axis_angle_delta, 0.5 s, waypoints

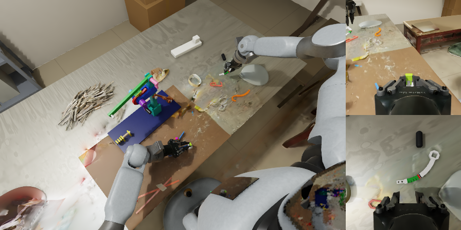R 560 -560 67, 26 -12 -96, -39 -92 1, 36. L 314 -89 59, -16 -85 -50, -98 19 0, 16. Camera 138 129 960, 36 -24 -90, -55 -83 0

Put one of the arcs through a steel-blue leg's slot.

right position: 3.9 -8.9 -2.8; rotation: -0.25 -0.32 -0.91 33.0; gripper: 3.6
left position: 0.0 0.0 0.0; rotation: -0.57 0.25 0.79 0.1; gripper: 0.0
